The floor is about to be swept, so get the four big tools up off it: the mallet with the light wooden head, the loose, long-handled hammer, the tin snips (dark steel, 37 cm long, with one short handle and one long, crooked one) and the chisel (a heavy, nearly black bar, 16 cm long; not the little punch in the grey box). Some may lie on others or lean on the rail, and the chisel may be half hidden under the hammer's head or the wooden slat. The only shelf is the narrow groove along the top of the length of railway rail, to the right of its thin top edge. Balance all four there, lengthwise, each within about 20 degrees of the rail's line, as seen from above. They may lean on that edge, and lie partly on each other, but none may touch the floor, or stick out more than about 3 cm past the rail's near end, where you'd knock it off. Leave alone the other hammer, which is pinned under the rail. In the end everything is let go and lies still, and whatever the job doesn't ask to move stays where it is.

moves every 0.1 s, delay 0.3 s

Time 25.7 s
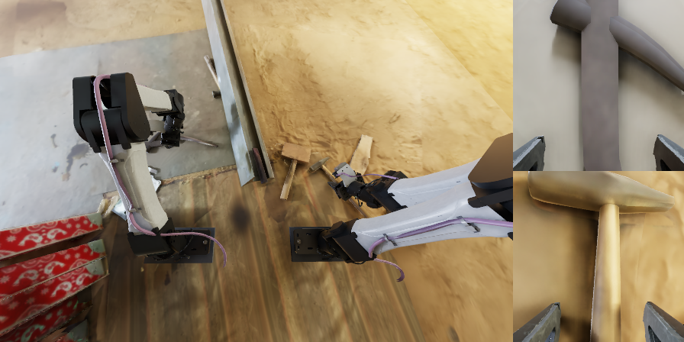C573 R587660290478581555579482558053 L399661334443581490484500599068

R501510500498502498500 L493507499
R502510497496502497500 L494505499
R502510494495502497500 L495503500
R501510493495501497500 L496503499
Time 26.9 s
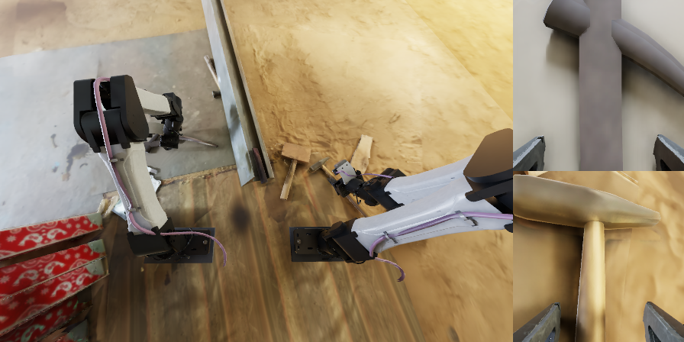C573 R587660294477577559580480557053 L397665334443581491484500599068

R502509493495501497500
R501510494495501497478 L499502500
R500511495495501497478 L498503499
R502510496496502497487 L498503499
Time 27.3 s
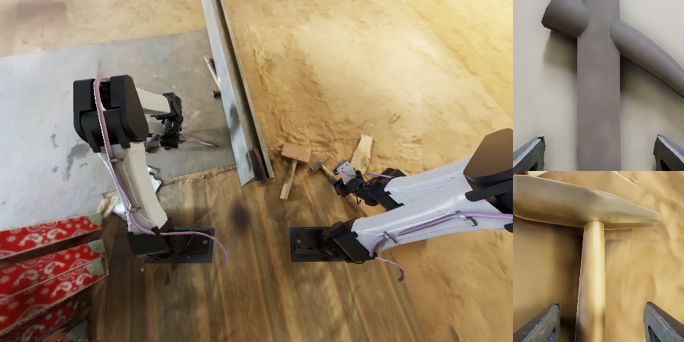C573 R587660294477577559580480557053 L397665334443581491484499599068

R504508496496502496500 L498503499
R504508495496502496470 L498503499500499500460
R504508495496502496470 L499502499500499500460
R505507495497502496483 L499502499500499500460
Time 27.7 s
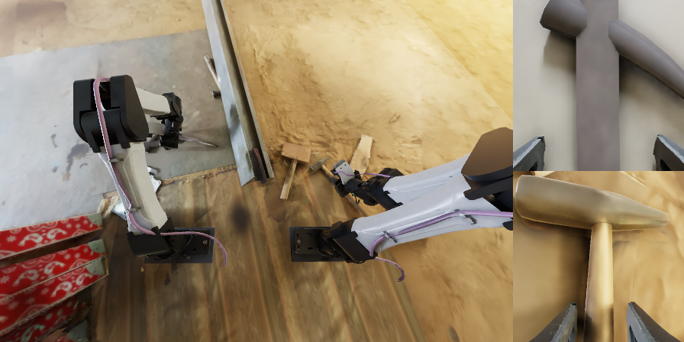C573 R586661294476578558580482558031 L396665334443581491484499599068

R505507495497502496483 L500502498499500500469
R505507495497502496483 L500502498499500500470
R505507495497502497490 L500502498499500500470
R505507495497502496490 L500502498
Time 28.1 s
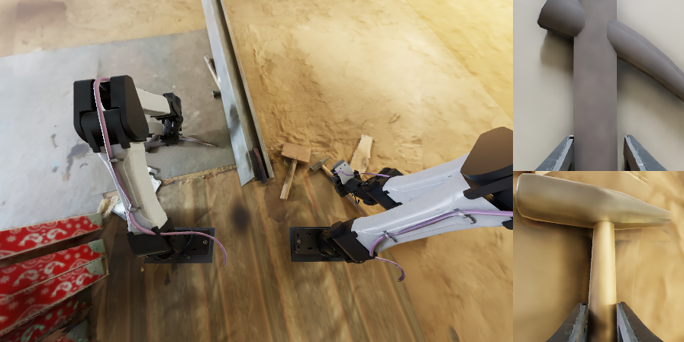C573 R586661294476579557580482558019 L396665335442581492484499599030

R505507495497502496490 L500502498
R505507495497502496490 L505488503499503499490
R505507495497502496490 L511475508499505499490
R505507495497502496490 L513468510498507499490
R505507495497502496490 L522460517498511498490
R505507495497502496490 L529451525499514498490
R505507495497502496490 L535443534502517498490
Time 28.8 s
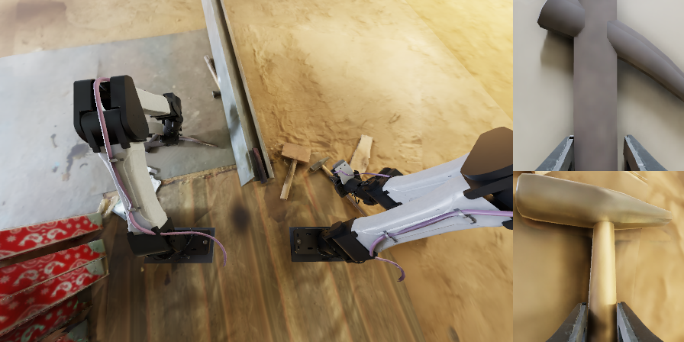C573 R586661294476579557580482558019 L396665334442581492484499599030

R505507495497502496490 L529445534504514498490
R505507495497502496490 L517448531507510500490
R505507495497502496490 L514443534508510501490
R505507495497502496490 L517437536508512502490
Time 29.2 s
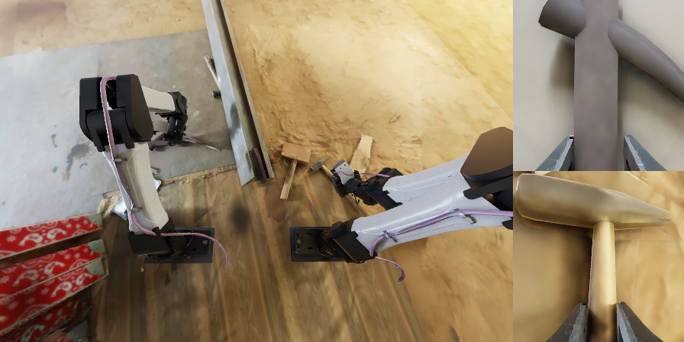C573 R586661294476579557580482558019 L404663334445583490495509599030

R504507495497502496490 L514438535509510502490
R505507495497502496490 L521432540511512502490
R505507495497502496490 L517438537511510502490
R505507495497502496490 L522435537510512502490
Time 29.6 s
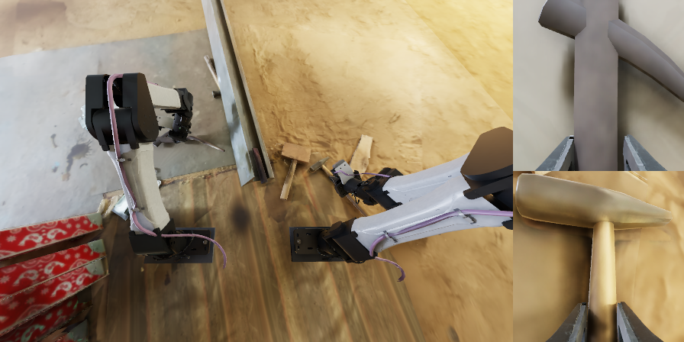C573 R586661294476578557580482558019 L410661337447585492506513599030

R505507495497502496490 L527433538510514501490
R505507495497502496490 L521436534510511502490
R505507495497502496490 L526432536510513501490
R505507495497502496490 L517437532511509502490
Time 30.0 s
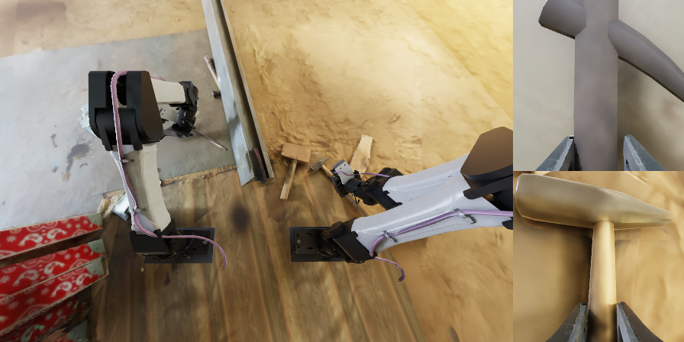C573 R586661294476578557580482558019 L416657342448585497516514598030

R505507495497502496490 L510441528511506502490
R505507495497502496490 L516437529511508502490
R504507495497502496490 L526431532510512501490
R505507495497502496490 L522433532511510501490
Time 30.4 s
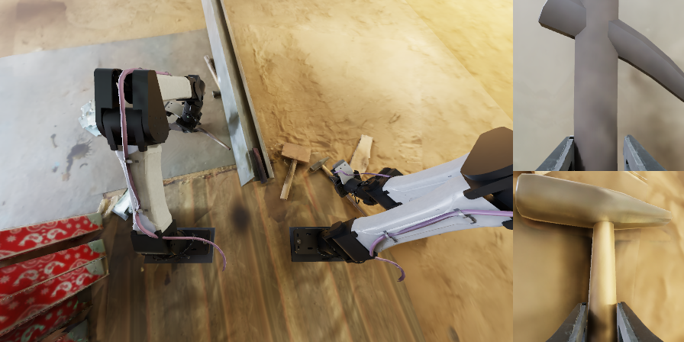C573 R586661294476578557580482558019 L422653345449586500526515595030

R505507495497502496490 L518438530513507501490
R505507495497502496490 L522436529512509501490
R505507495497501496490 L516439525511507501490
R504507495497501496490 L523433529511510501490
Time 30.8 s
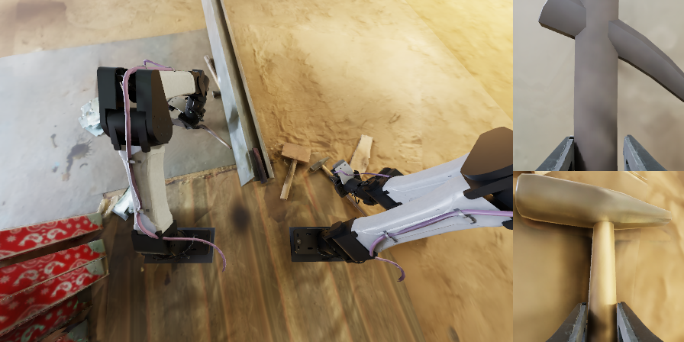C573 R586661294476578557580482558019 L428649348450586503534517593030

R505507495497502496490 L517436528512507501490
R505507495497502496490 L526433529511510501490
R505507495497502496490 L534431529510513501490
R505507495497501496490 L528437526510511501490
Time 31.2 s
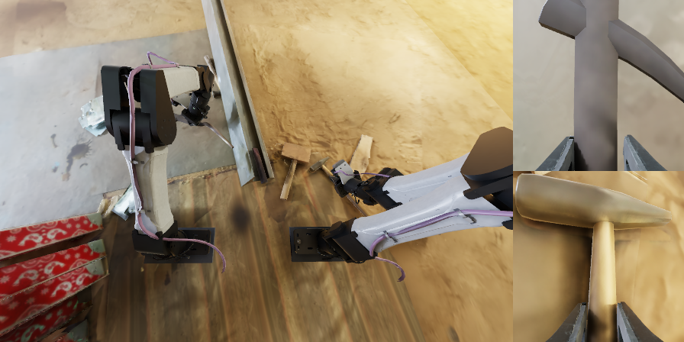C573 R586661294476578557580482557019 L432646350451587505539518590030

R504507495497501496490 L519446521510507500490
R505507495497502496490 L521450519509508501490
R505507495497502496490 L528447521509511501490
R505507495497502496490 L537442527511514502490
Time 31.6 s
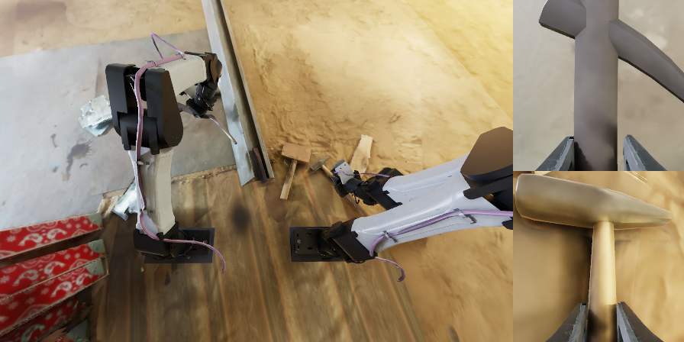C573 R586661294476578557580482557019 L441638355452587511549516585030

R504507495497502496490 L532448526511511502490
R504507495497501496490 L537455524511513502490
R505507495497501496490 L538461522510513503490
R505507495497502496490 L540462523510514504490
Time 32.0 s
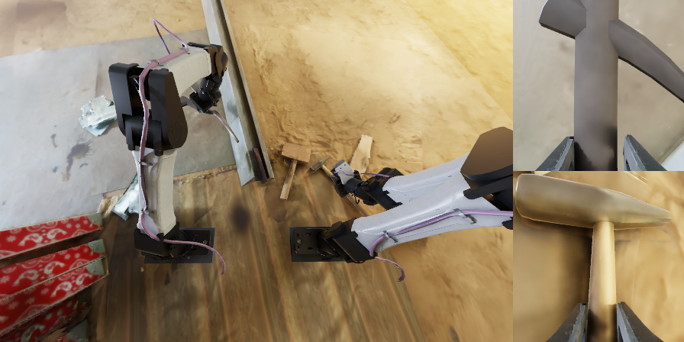C573 R586661294476578557580482557019 L445633357453587514555516582030

R505507495497502496490 L529461522511510503490
R505507495497502496490 L531458524514511503490
R505507495497501496490 L535456523515512503490
R504507495497501496490 L543454527517514503490
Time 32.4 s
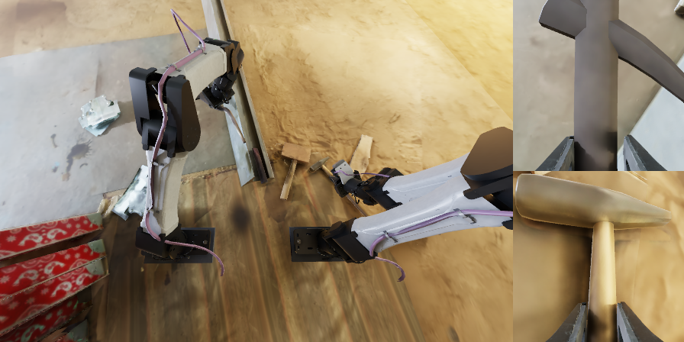C573 R586661294476578557580482557019 L459630361456587522567516573030

R504507495497502496490 L533455527517510502490
R505507495497502496490 L536456527517511502490
R505507495497502496490 L538458528518511502490
R504507495497501496490 L544459530519513502490
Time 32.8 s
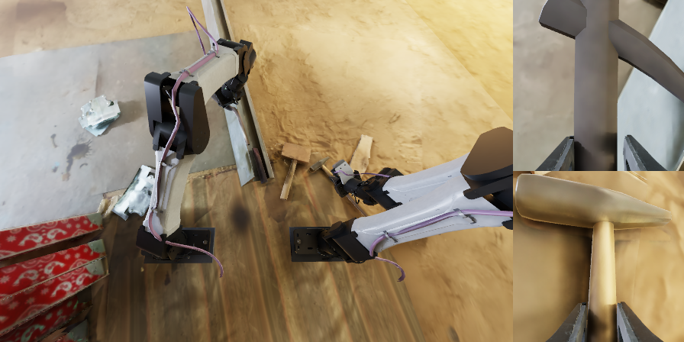C573 R586661294476578557580482557019 L469630362458587527575516564030

R504507495497501496490 L532458527518509502490
R505507495497502496490 L535462527518510501490
R505507495497502496490 L540467527517512500490
R505507495497502496490 L545471529517514499490
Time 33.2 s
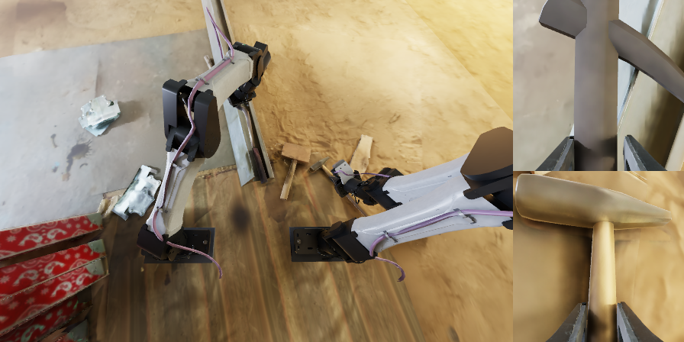C573 R586661294476578557580482557019 L479630364461586533582516556030

R504507495497501496490 L541483529514513498490
R504507495497501496490 L537493526510513495490
R505507495497501496490 L533499523507512494490
R505507495497502496490 L526499518505510494490
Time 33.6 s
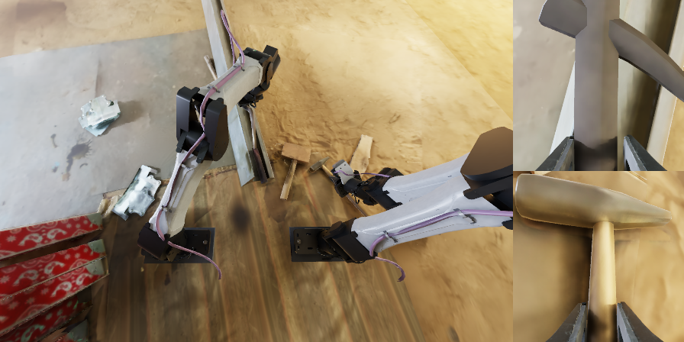C573 R586661294476578557580482557019 L486631367461582541586518547030

R504507495497502497490 L525495516505508492490
R504507495497502497490 L521498512503507491490
R505507495497501496490 L520500511502506490490
R504507495497501496490 L520502511502506490490
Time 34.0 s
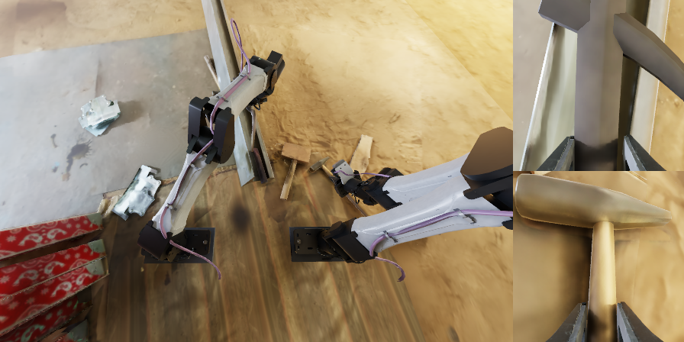C573 R586661294476578557580482557019 L490636371462580545589519541029

R504507495497502496490 L520501511502506490490
R505507495497502496490 L520499511502506489490
R504507495497502496490 L521496511502506489490
R505507495497501496490 L520498511502505489490
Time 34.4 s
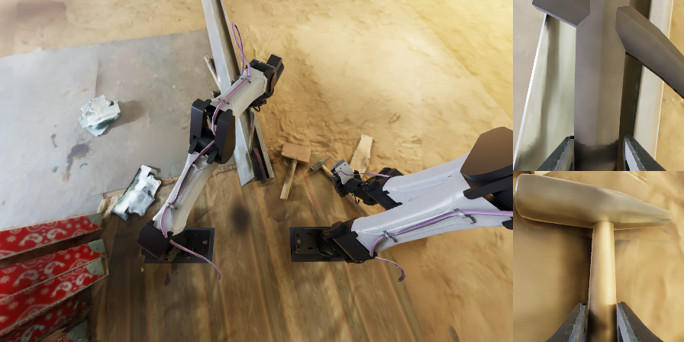C573 R586661294476578557580482557019 L489639371461581544589522540029

R504507495497501496490 L518499511502504490490
R505507495497501496490 L512488512505502493490
R505507495497502497490 L510470516509501494490
R504507495497502497490 L510467517510500495490
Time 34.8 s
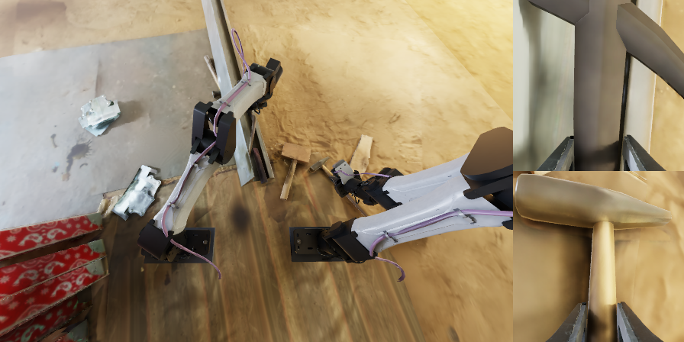C573 R586661294476578557580482557019 L492646370466585541592520535029

R504507495497502497490 L510467517510500495490
R504507495497502496490 L510467517511500495490
R504507495497501496490 L510467517511500495490
R504507495497501496490 L510468516511500495490
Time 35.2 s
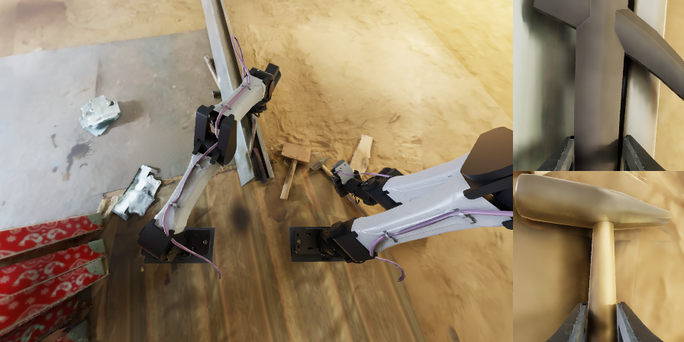C573 R586661294476578557580482557019 L492649369468586538592520534029

R505507495497501496490 L509468516510500495490
R505507495497502496490 L508469514509500496490
R504507495497502497490 L508470513509500496490
R504507495497502497490 L506473511507500497490
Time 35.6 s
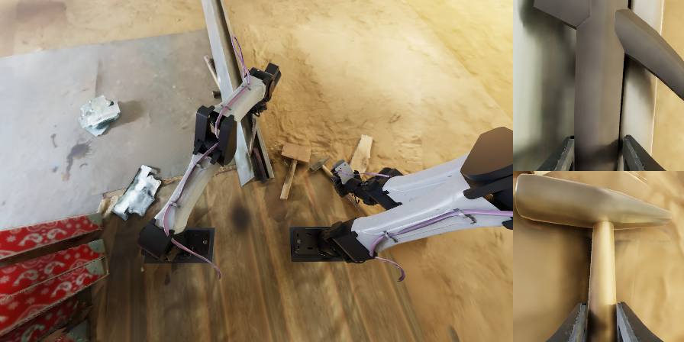C573 R586661294476578557580482557019 L492649370468587539592519533029

R505507495497501496490 L504479507505500498490
R504507495497501496490 L502489503
R504507495497501496490
R504507495497502497490 L499503498
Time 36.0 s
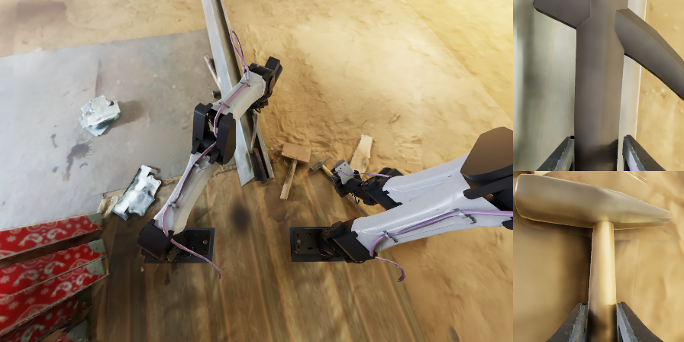C573 R586661294476578557580482557019 L494643373471585545593513535029

R505507495497502496490 L498504498
R504507495497502496490 L498504498
R504507495497501496490 L498505498
R504507495497501496490 L498506498
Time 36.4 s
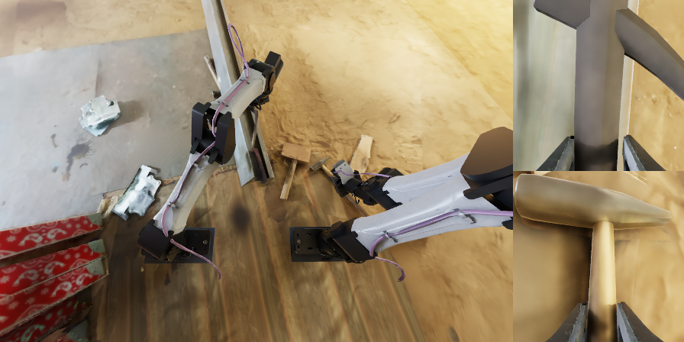C573 R586661294476578557580482557019 L494640374472584546593511535029

R504507495497501496490 L498506498
R504507495497502496490 L498506499
R504507495497502497490 L499507499
R504507495497502496490 L499507498
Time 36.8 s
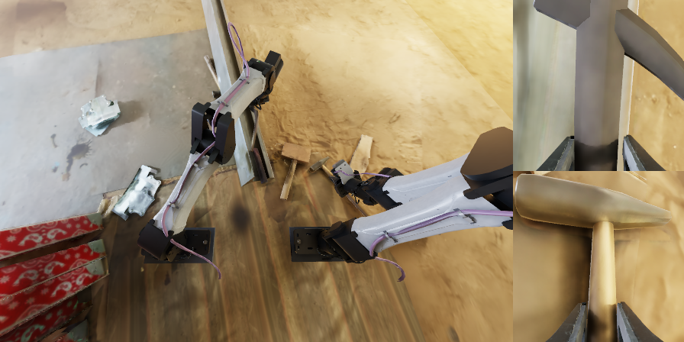C573 R586661294476578557580482557019 L494639374472584546593511535029

R504507495497501496490 L499508499
R504507495497501496490 L498511498
R504507495497501496490 L498511498
R505507495497502496490 L498511498
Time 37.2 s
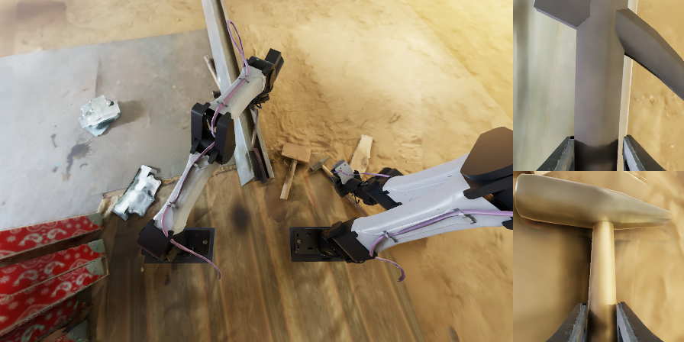C573 R586661294476578557580482557019 L495638374473584547593511535029

R504507495497502497490 L498509498
R505507495497502496490 L499505499
R504507495497501496490 L499503499
R504507495497501496490
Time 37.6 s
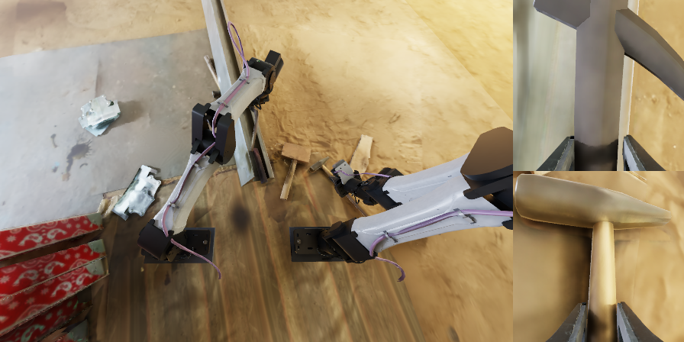C573 R586661294476578557580482557019 L494640374472584546593512535029

R504507495497501496490
R504507495497502497490 L500498501
R505507495497502497490 L502493503
R504507495497502496490 L502491503
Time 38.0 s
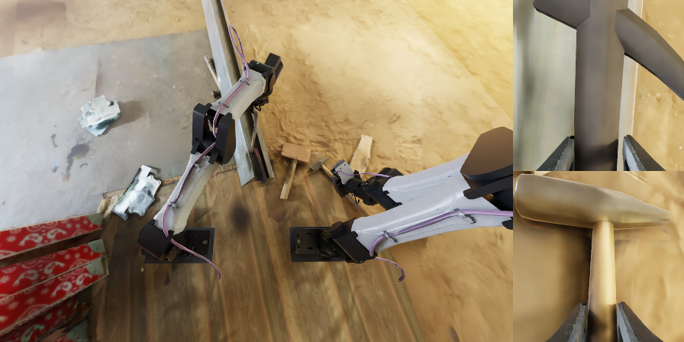C573 R586661294476578557580482557019 L494642373471585545593513535029

R504507495497501496490 L502491503
R504507495497501496490 L501493502
R504507495497501496490 L502494502
R504507495497502497490 L502494502
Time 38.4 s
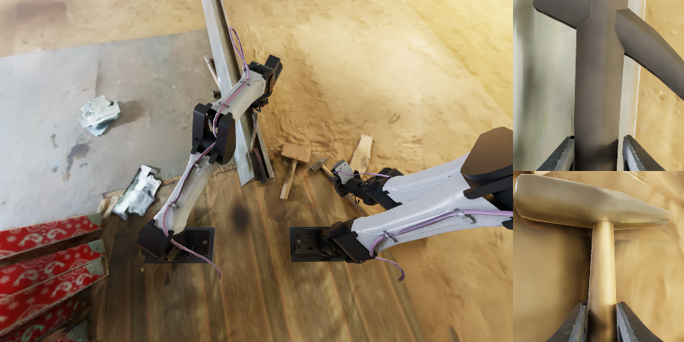C573 R586661294476578557580482557019 L494643373471585545593514535029

R502499498497502497490 L495502499498499499490
R500492500497502496490 L488511495495498500490
R500485500497501496490 L489520492493498501490
R502479500498501496490 L490525492493498501490
R501473501 L492528492493499501490
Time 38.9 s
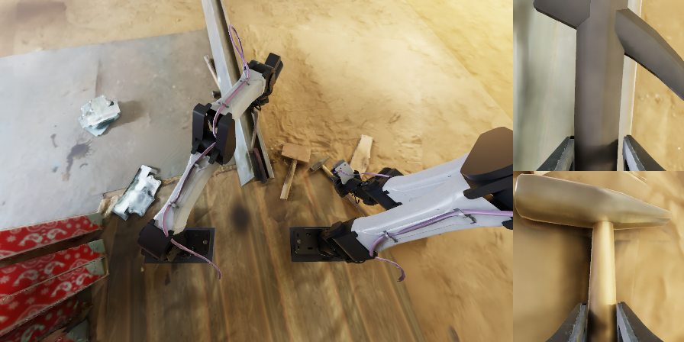C573 R586661294477578557580482557019 L494641374471584546593512535029

R500469505503502500490 L495530493494499501490
R500471509506501500490 L496528492494500501490
R499472513507500501490 L496526493494500500490
R499474514507500501490 L497522493495500500490
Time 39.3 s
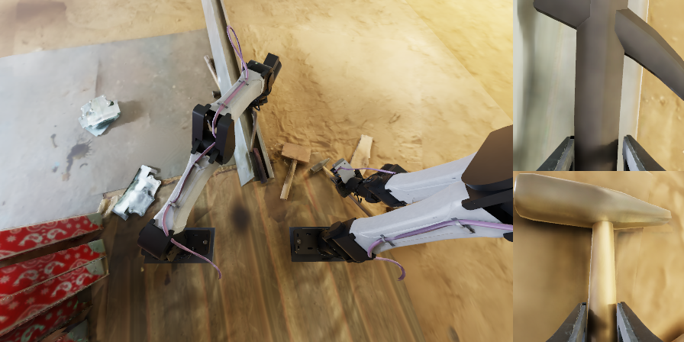C573 R586659292480584551579484559019 L493642374471584545592513536029

R500474515508500501490 L497522494495500500490
R503472518509500500490 L497523494495500500490
R506475519510501499490 L497521493495500500490
R507475521510501499490 L497522493495500500490
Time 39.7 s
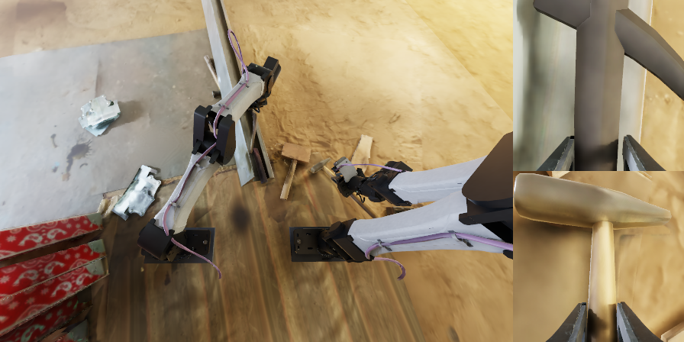C573 R584654291479585548580486559019 L493645374470585544592514536029

R507475522511500498490 L497523493495500500490
R507474523511500498490 L497522493495500500490
R507473524511500498490 L498517494496500500490
R508475523511500498490 L499512496497500499490
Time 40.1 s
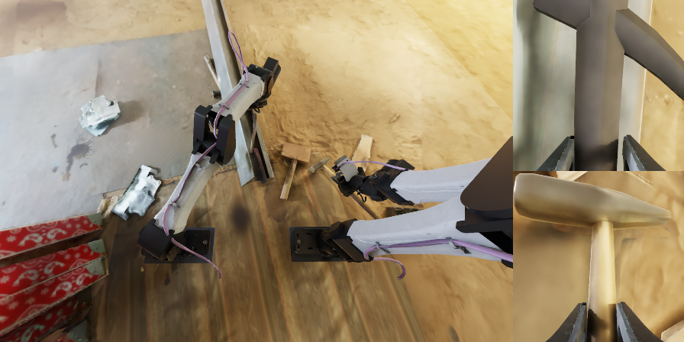C573 R584652291479586547580488559019 L493645374470585544592514536029

R508477521511501498490 L499512496497500499490
R508479520511501498490 L499512496497500499490
R508480519511500498490 L499512496497500499490
R508480520511500498490 L500511497
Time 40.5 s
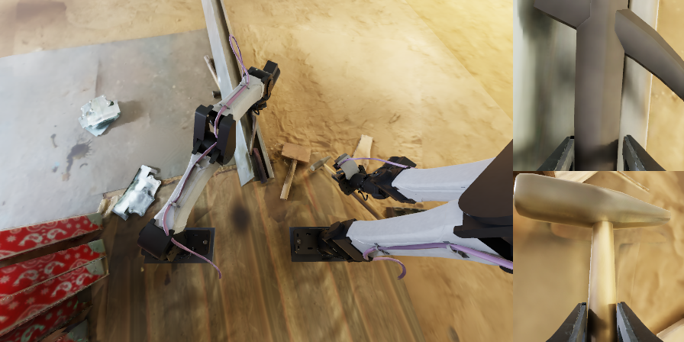C573 R583650292478586547580488559019 L492648373470585543592515536029

R508480520511500498490 L500510497
R508482519511500498490 L500509497
R505486516510499499490 L500509497
R502491511507499500490 L500508497
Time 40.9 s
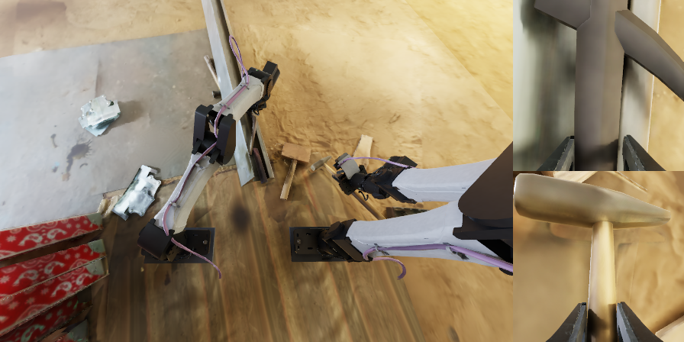C573 R584649292479586547580488558019 L492648373470585542592515535029

R500495507505499501490 L500507497
R500497504 L500507497
R501498503 L500507497
L500507497
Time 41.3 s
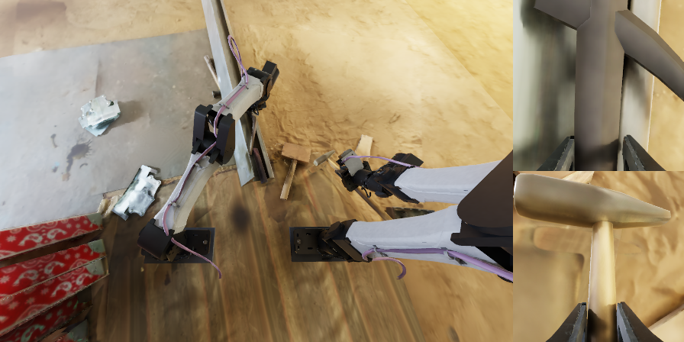C573 R585646296480582553580482557019 L492649373471586542592514535029

L500507497
L500506497
L500506497
L500505497
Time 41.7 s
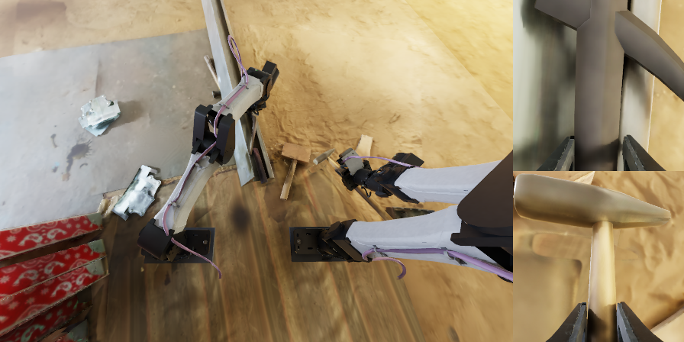C573 R585645297480581555580481557019 L492649373471586542592514535029

L500505498
R492493510499501504490 L499504498499500501514
R484486521498501509490 L499503498499500500512
R479482527497501512490 L499502498499500500511
R475481529496502514490 L498501495497501501505
R472483526495503515490 L499497494497501501505
R469486525493504516490 L498497494496501502500
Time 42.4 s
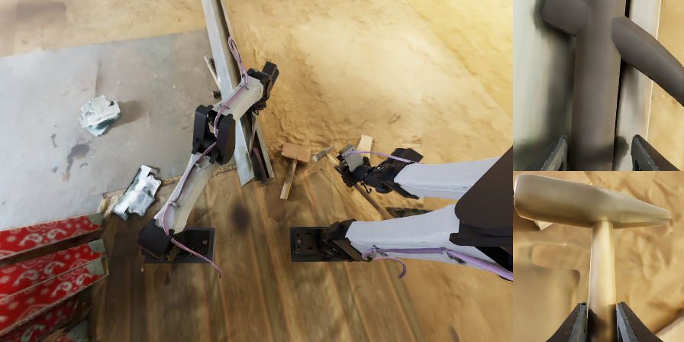C573 R584644299478581555580483557019 L492649374471586543592513537040

R475491517493503513490 L498497493496501502500
R475494519492504513490 L500492491496501502500
R475497521491504512490 L501489487496501502500
R471499527491504512490 L503484487497501501500
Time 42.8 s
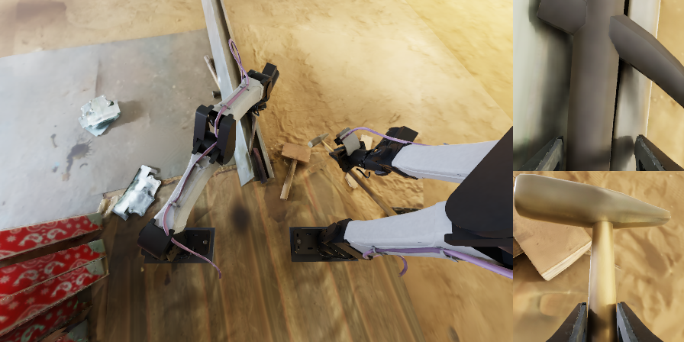C573 R576636312468578554581493558019 L492650374471585543592512537044

R477501520492503509490 L503482491
R478502521492503509490 L498470493498501499500
R477503523492504509490 L493459497499501497500
R473503529492504509490 L490448497498501496500
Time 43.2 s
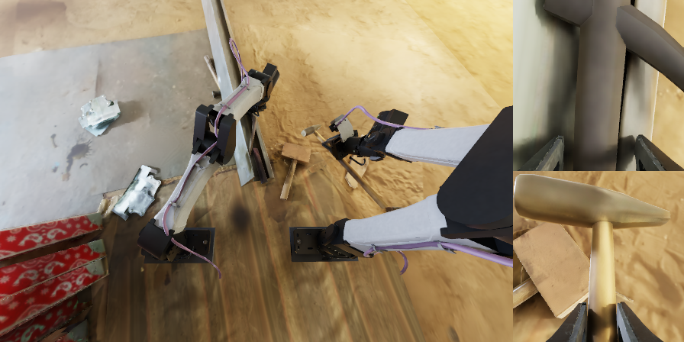C573 R569633320462577552582502557019 L492650372470586541592515537044

R477502523494503507490 L494449499499502495500
R477502523494503507490 L486447502499501494500
R477503525494503507490 L480448503498502493500
R473503531494503508490 L475447502497502493500
